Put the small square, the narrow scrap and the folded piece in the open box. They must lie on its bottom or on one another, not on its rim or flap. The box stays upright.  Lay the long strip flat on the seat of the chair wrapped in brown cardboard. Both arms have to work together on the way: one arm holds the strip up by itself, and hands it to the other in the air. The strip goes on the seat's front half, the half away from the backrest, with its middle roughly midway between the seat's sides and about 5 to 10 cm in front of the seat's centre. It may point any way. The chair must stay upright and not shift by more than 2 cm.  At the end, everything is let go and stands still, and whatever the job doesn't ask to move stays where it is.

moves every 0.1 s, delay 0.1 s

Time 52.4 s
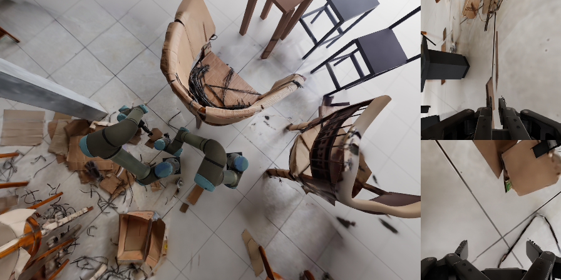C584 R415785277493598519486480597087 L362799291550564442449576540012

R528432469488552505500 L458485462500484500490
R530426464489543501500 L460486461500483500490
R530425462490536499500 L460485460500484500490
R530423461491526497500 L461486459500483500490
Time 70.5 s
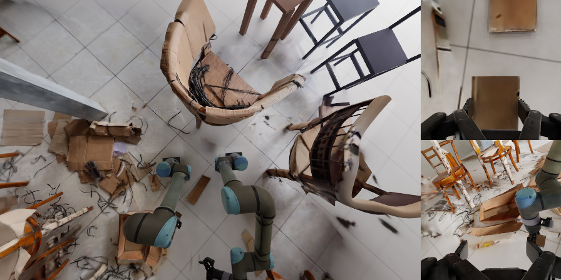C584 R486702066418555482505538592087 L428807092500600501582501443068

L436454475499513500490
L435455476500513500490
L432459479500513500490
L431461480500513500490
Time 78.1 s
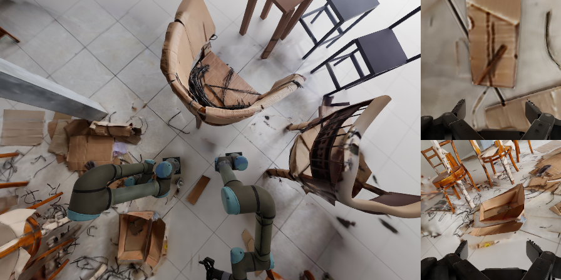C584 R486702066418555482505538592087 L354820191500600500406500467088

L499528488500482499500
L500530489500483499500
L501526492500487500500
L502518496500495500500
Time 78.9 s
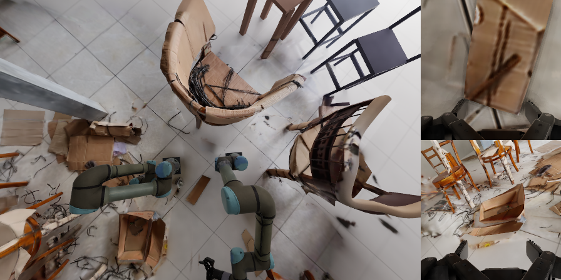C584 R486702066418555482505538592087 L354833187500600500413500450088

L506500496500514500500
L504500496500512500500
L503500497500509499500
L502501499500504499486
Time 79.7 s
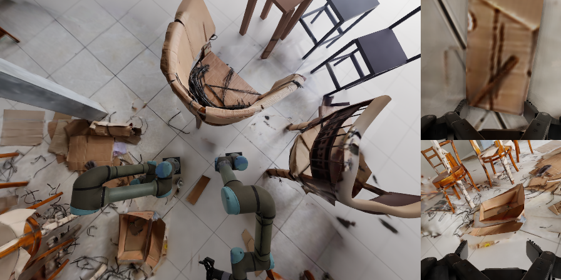C584 R486702066418555482505538592087 L356833185500600500406500466083

L501500500500500500491
hold
hold
hold
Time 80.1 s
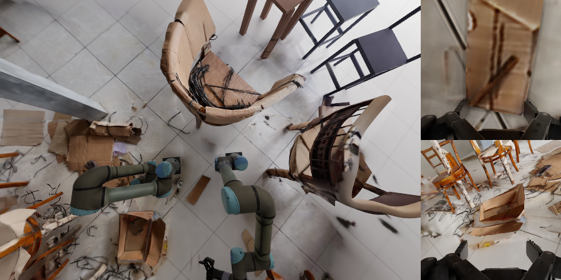C584 R486702066418555482505538592087 L356833185500600500406500466083

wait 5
L499496500
L499492500
L498479498500499500490
L497470496500498501490
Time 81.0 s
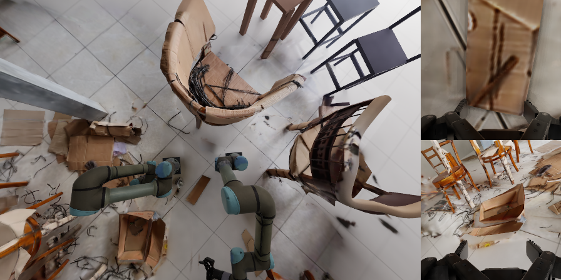C584 R486702066418555482505538592087 L356831185500600500406500466083

L494461490500495501490
L492459485500493501490
L487454476500490500490
L483452470500489500490
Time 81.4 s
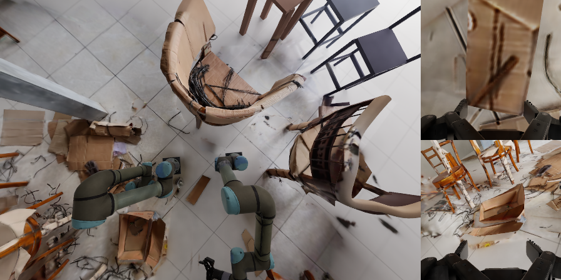C584 R486702066418555482505538592087 L355818182500600500408500461083

L481445462500490500490
L482440458500492501490
L484435454500495501490
L487435452
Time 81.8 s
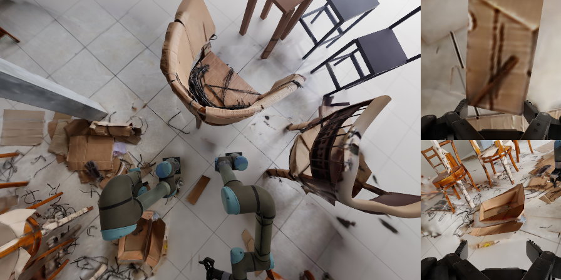C584 R486702066418555482505538592087 L349799168501600500413501450083

L489440447499503501490
L490446442499506501490
L490459434499511500490
L490469428500513500490
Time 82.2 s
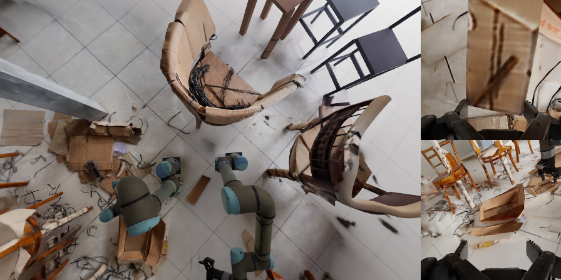C584 R486702066418555482505538592087 L345780152500600500412500452083

L490483423500516500490
L490491421500517500490
L490502421500519500490
L491508421500520500490
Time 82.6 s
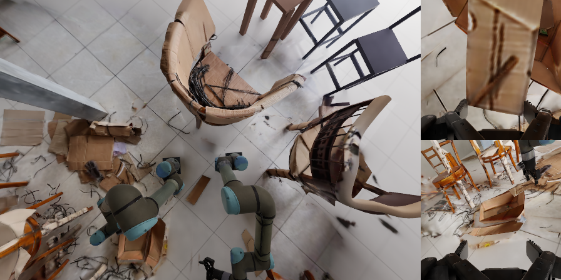C584 R486702066418555482505538592087 L341772121500600499404500472083

L493521426500520500490
L494531430500519500490
L495549442500518499490
L495559450500516499490
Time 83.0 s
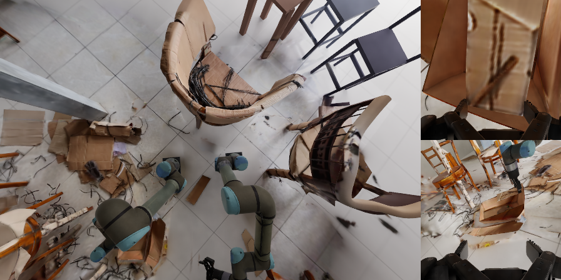C584 R486702066418555482505538592087 L338780095500600500400500496083

L497569467501512499490
L497571475501509500490
L499569488500505500490
L499565493
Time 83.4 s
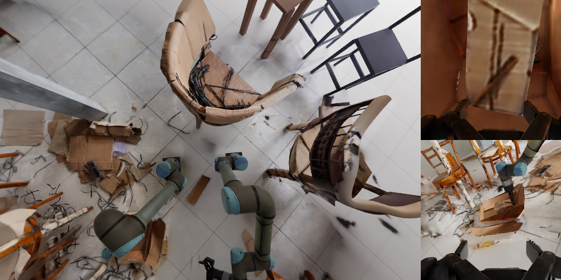C584 R486702066418555482505538592087 L337804083500600500401500511083

L500552499
L500544500
L500526500
L500517500
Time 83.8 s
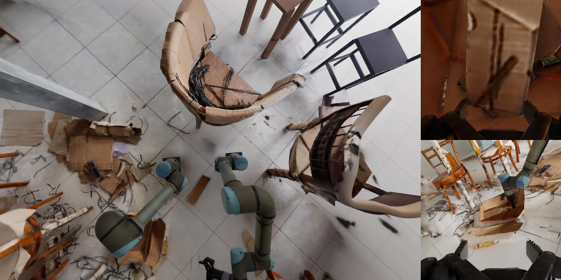C584 R486702066418555482505538592087 L337823082500600500401500512083

L499506500
L500503500
hold
hold
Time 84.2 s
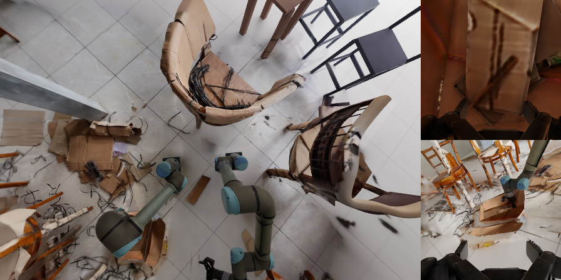C584 R486702066418555482505538592087 L337826082500600500401500512083

hold
L499499499500500500514
L499499499500500500505
L500500500500500500505
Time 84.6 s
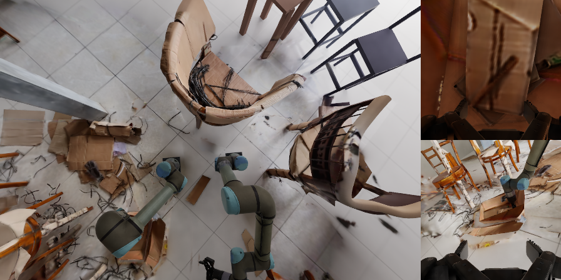C584 R486702066418555482505538592087 L337826082500600500401500512083

hold
hold
hold
hold
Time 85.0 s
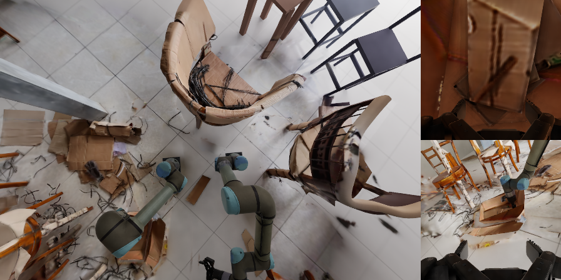C584 R486702066418555482505538592087 L337826082500600500401500512088

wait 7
R501505501501499499500 L500490500
R501511503503498499500 L499481499
R501525508506496498500 L500456499
R500535512509495498500 L501440499
R501548516512493496500 L508425500499498502500
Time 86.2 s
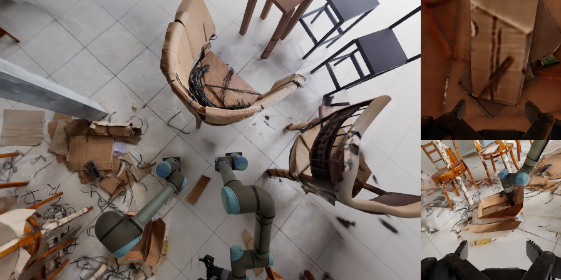C584 R486707067420557482502534594087 L337817082501600500401501512088

R502553519513491496500 L516424500499497502500
R503559521514490495500 L531429502498494503500
R503559523514490495500 L541435503498492503500
R504558523513490495500 L557452507498489503500
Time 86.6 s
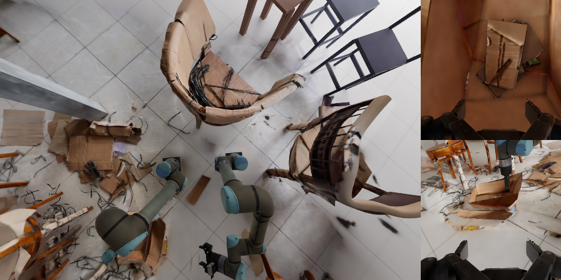C584 R487726074425564483493518598087 L344791083498600499400499508088

R504558525513489495500 L565462508498487502500
R505558525513489495500 L574482513499486502500
R505557526513489495500 L575492514499485501500
R506557527512489495500 L575507520500485501500
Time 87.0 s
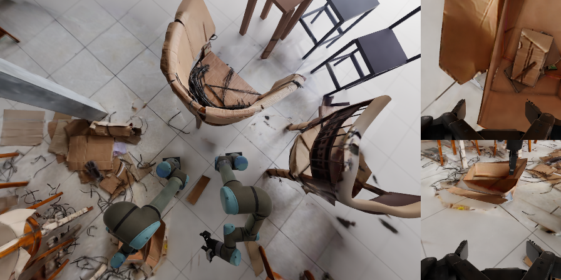C584 R489746083431571484480503598087 L368779086496600497400496492088

R506556529512489495500 L573512522500484501500
R507556530512489495500 L570522528501485500500
R508555530512488494500 L567527530501486500500
R508554531512488494500 L562533534501488499500
